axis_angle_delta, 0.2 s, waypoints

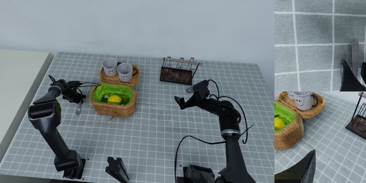R 321 -223 271, 67 46 -58, 56 -83 0, 99. L 372 381 21, 13 -15 -98, 1 -99 15, 21. Camera -96 -22 911, 54 4 -84, 8 -100 1

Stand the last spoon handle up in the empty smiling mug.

right position: 0.0 0.0 0.0; rotation: 0.24 0.97 -0.03 0.1; gripper: 10.0
left position: -0.3 -0.1 -0.4; rotation: -0.58 0.81 0.04 0.7; gripper: 0.9
